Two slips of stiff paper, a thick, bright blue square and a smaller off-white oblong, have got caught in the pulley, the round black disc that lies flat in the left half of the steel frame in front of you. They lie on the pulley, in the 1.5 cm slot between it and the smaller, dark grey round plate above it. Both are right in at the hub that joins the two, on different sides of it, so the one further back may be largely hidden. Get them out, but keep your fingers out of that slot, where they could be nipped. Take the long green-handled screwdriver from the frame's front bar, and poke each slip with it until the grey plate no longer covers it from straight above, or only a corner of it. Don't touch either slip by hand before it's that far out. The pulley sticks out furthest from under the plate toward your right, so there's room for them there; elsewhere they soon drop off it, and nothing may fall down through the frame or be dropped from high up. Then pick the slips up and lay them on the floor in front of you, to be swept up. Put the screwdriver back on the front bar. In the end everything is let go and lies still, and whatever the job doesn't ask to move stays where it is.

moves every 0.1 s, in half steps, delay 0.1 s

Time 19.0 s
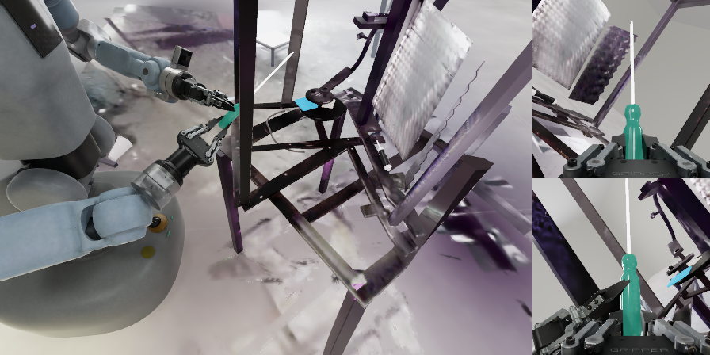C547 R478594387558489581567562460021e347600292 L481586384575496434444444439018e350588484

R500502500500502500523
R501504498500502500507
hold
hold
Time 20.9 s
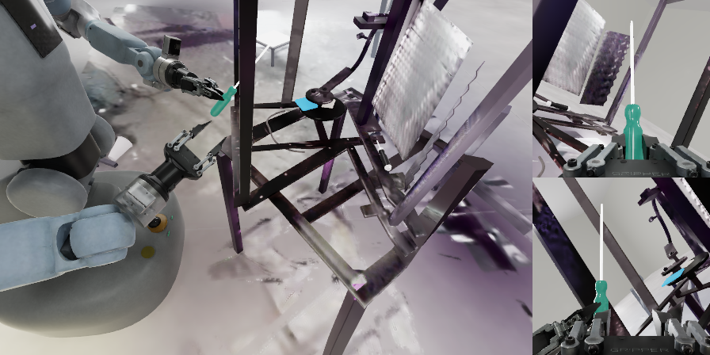C547 R474594376558491581568559458046e342594285 L473587397575499434440458432018e342573495

R495494476496500499500 L485502523508500496490e478476506
R495494476 L485502526508498496490
R498494486 L491498516505500496490
R497496488497500498500 L491500516504500498490
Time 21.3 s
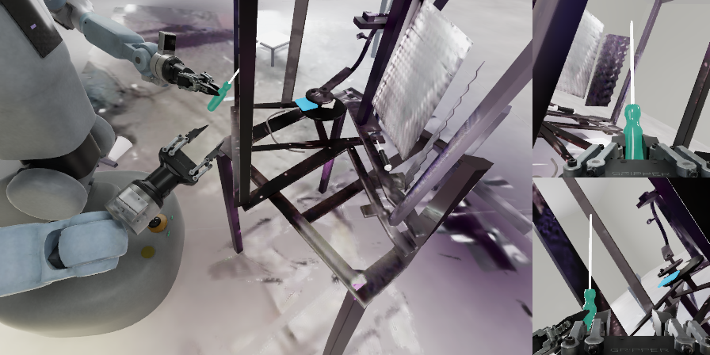C547 R473593372558492581569558457046e340592282 L470587401575500434438464430018e339567498

R496494482 L489500521506500495490
R497494478497500498500 L485500523506500495490
R497494478 L485502526508500496490
R497494478496500499500 L485502526509500494490
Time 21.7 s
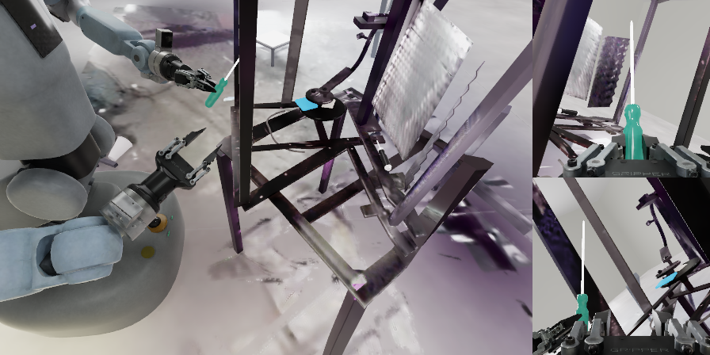C547 R472593368558493581569557456046e339590280 L467587406575501434437469429018e337562500

R498494476 L486500525509500494490
R497494478497500498500 L485502526508500496490
R498498486 L491500516
R499496484497500500506 L491502516504500498490
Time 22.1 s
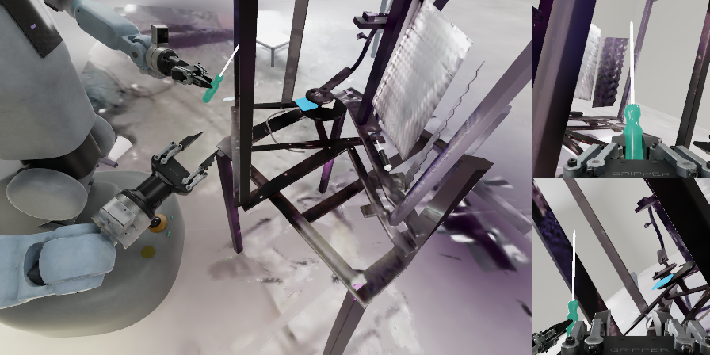C547 R471592364558494581570555454046e338588278 L464587410575502434436475427018e334555502

R500494480496500499506 L489500521506500495490
R501494478497500498505 L488502529509500494490
R501494478497500498500 L488502529508500496490
R503496477 L488502529508498496490e474486491
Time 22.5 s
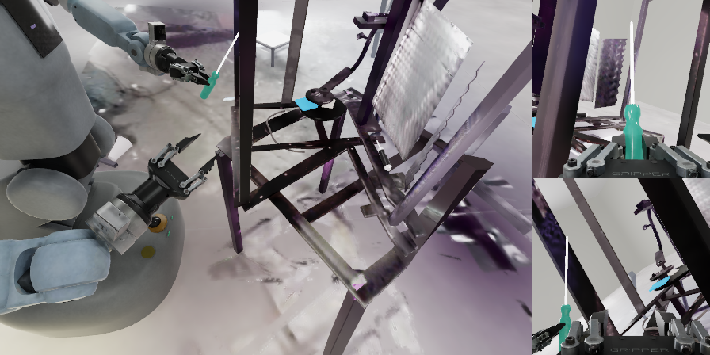C547 R472591360558495582570554453052e338586276 L462586415575502434435481426018e332552502

R501494476496500499500 L488502529509498494490e473490489
R501496476 L490500530506498495490
R501496486 L494502521
R503498487497498500500 L494502521507498498490
